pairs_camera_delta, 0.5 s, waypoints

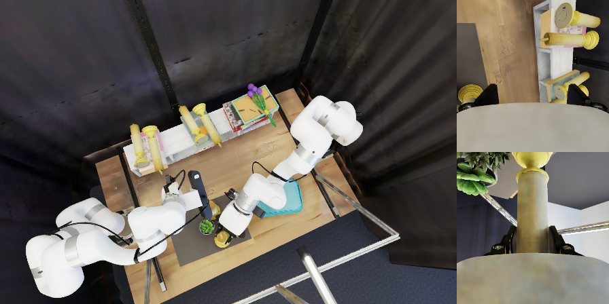R -23 343 1142, -48 81 33, 81 56 -19, 40. L -201 148 1084, -14 -17 98, -27 -94 -20, 89. Camera 1481, 0 -31 -95

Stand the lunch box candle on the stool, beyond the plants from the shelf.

R: position x=+0 y=+2 z=+6 rotation rx=+0.0 ry=+0.0 rz=+0.0 grip=-40
